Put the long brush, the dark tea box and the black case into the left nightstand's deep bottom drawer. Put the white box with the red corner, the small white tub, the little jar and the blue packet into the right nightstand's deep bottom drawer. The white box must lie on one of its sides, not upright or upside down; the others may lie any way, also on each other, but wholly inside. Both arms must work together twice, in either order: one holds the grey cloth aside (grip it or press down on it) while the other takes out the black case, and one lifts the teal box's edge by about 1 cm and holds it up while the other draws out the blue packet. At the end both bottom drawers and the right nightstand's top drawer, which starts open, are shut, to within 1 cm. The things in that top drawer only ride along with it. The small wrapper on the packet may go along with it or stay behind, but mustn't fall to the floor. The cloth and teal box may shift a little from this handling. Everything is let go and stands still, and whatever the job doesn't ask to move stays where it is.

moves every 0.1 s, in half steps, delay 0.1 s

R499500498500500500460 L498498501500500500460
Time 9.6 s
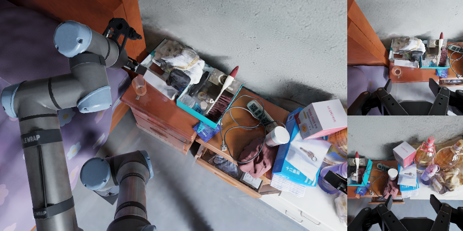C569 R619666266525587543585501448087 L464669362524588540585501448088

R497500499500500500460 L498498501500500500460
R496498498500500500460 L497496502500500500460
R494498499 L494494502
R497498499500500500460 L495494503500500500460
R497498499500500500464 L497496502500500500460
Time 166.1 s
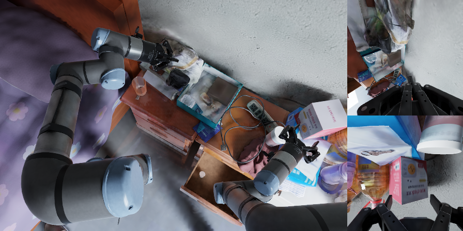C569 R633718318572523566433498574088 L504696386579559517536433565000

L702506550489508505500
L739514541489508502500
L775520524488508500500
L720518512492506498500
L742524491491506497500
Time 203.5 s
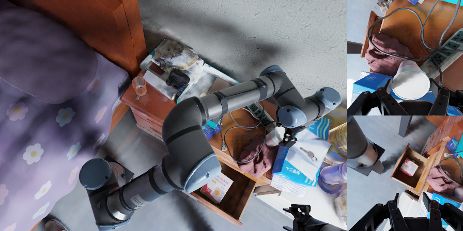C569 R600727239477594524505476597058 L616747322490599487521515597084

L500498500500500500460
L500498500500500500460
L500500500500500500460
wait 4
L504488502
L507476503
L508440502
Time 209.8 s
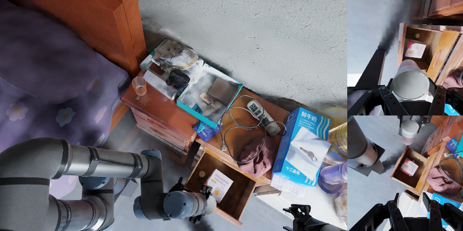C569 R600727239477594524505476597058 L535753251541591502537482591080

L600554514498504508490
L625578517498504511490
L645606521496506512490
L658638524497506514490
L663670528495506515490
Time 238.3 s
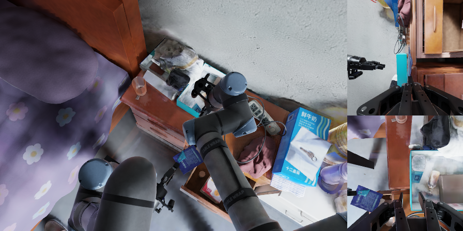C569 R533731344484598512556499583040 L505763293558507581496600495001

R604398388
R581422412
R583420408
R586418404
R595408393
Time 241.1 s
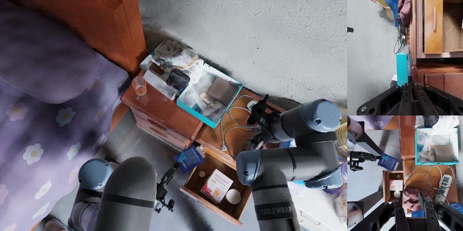C569 R568697306483598512556500583040 L505763293558507581496600495001

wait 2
L505502497499504503499
L516508485501514509499
L530518466501528516499
L542528444502544525499
L549538421501558531499
L548546402500566533499
L540548393500568533499
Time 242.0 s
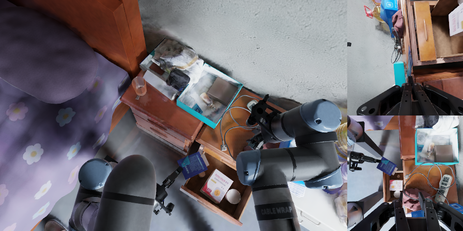C569 R568697306483598512556500583040 L510766287570512571486599496001

L530546395500564529499
L517536413500550522499
L510524439500534514499
L505514463501520509499
L501506480500510504499
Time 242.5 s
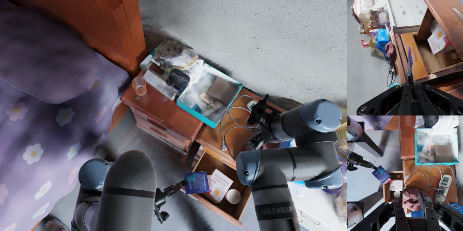C569 R568697306483598512556500583040 L514772273585523548472596503001

L499504491
hold
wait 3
L504502500
L516512499500504504499
L532528498502508511499
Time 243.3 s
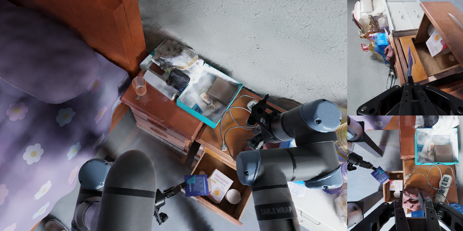C569 R568697306483598512556500583040 L514773272586524545471596504001

L552546500503512515499
L570566502504518521499
L585584507504522524499
L596600512505526526499
L600612519503530527499
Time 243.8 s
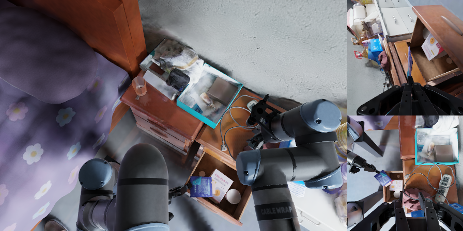C569 R568697306483598512556500583040 L522781271587531539463593508001

L599618524500534526499
L593622530498536523499
L585618536495536518499
L575612539493534514499
L565600541491534508499
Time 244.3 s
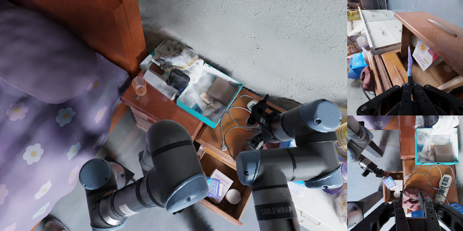C569 R568697306483598512556500583040 L537798275587542524454587515001

L552588540491530504499
L541574540491528501499
L528560536492524498499
L521544532493520497499
L514530525495514496499
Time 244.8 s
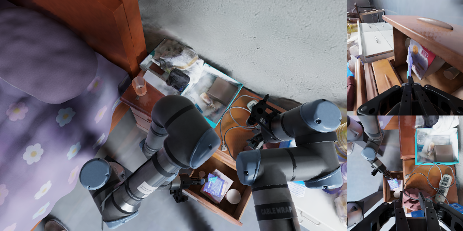C569 R568697306483598512556500583040 L545811280589545508454587519001

L508518516496508498499
L505510511
L502506506
L502502503
hold
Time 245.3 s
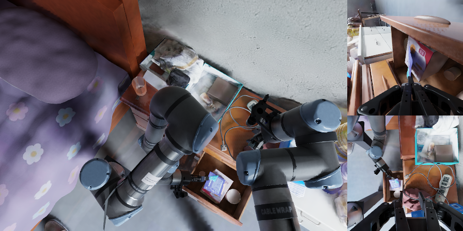C569 R568697306483598512556500583040 L546814282590544503456588519001

hold
hold
L501500502500500500514
L501500502500500500509
L492492503500500500509
L485484503502500499509
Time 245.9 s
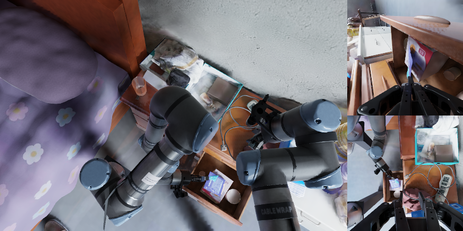C569 R568697306483598512556500583040 L546814282590544503456588519007

L472472501
L465462501
L468448476497506499500
L473438451494514502500
L476426423491520504500
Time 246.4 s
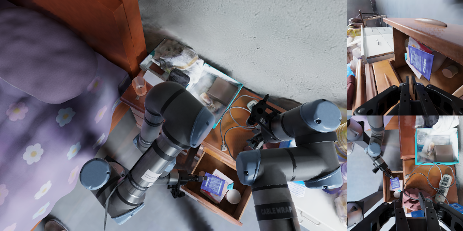C569 R568697306483598512556500583040 L542810282590544502456588519010

L476416401489526505500
L472410387487530506500
L468408378487532506500
L462406375485532507500
L457408375485530507500
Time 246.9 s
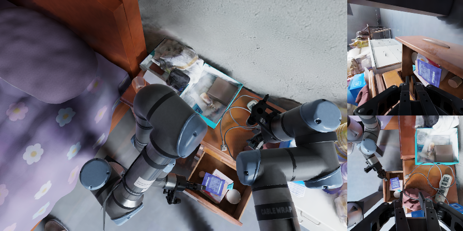C569 R568697306483598512556500583040 L538798267588546487456588520010

L450408375484530505500
L446410376486530504500
L456432407489522502500
L470454436492516503500
L482474464496508500500
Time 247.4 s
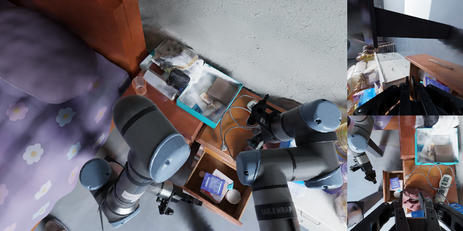C569 R568697306483598512556500583040 L532785250583547471457588520010

L491486482
L495492492
L497496495
L498498497
hold
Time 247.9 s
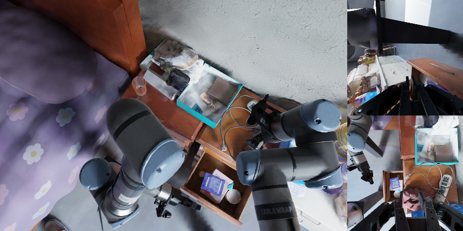C569 R568697306483598512556500583040 L530783246582547468457588520010

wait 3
L499510503502500503500
L498538508507496507500
L495580518516492514500
L489626526524486518500
L480664535531480523500
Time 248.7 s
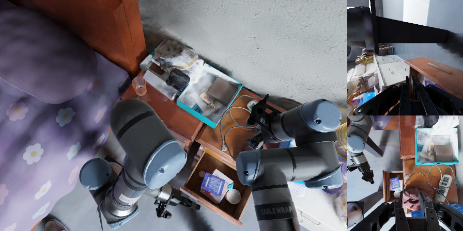C569 R568697306483598512556500583040 L529787247582550471455586522010

L470684541537476524500
L459688543540474522500
L452676543540474517500
L450650540535476513500
L456612531527482509500
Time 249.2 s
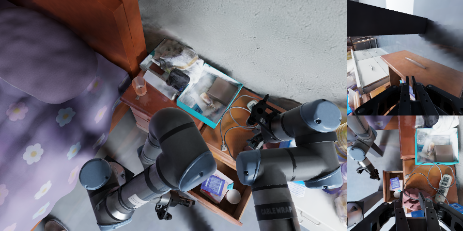C569 R568697306483598512556500583040 L525813253577563491442576531010

L469572522519488507500
L480542513510492505500
L490522507507496503500
L495512503
L497506502
